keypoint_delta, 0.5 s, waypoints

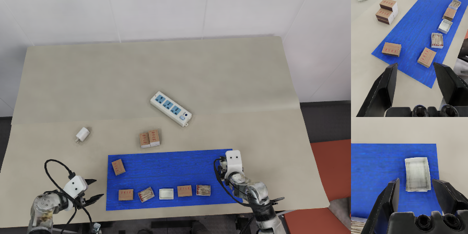R 192 981 276, -7 80 60, 99 1 10, 45. L -245 899 182, 66 62 43, 56 -1 -83, 49. Camera 1020, 1 90 44, 100 -1 0

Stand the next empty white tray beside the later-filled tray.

R506511507500499498491498502 L500500500502500496497500504
